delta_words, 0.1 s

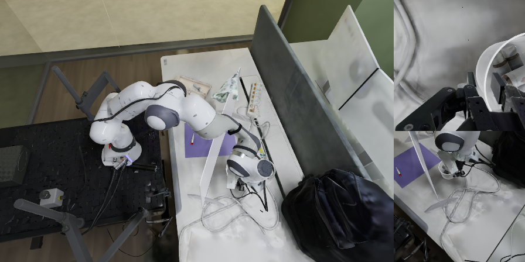R 218 1121 381, -15 97 20, 11 -18 98, 27. Camera 1185, 0 85 53, 100 0 0

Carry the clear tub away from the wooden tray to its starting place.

R left 1 up 37 near 1 tipaway 0 close 1
